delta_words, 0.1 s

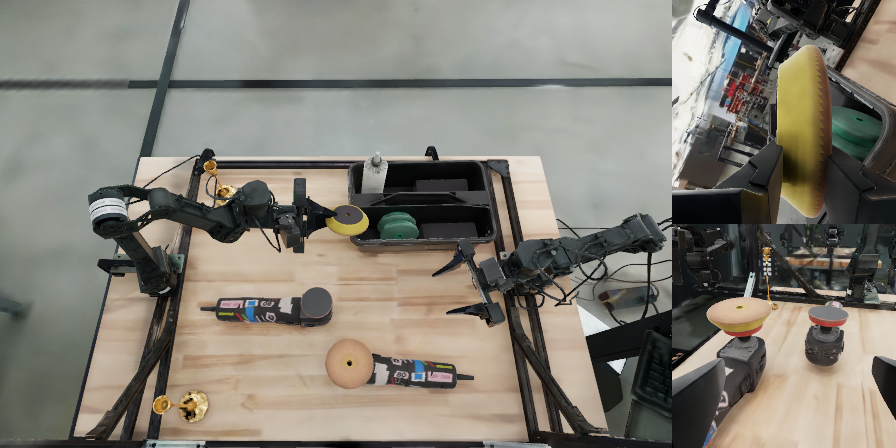R 225 849 234, -95 14 -27, -28 0 96, 79. L -16 855 414, 100 9 2, -8 90 -42, 17. Camera 1040, -1 91 42, 100 1 0

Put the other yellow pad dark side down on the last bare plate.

R right 0 open 1 L down 1 near 2 tipnear 2 close 17
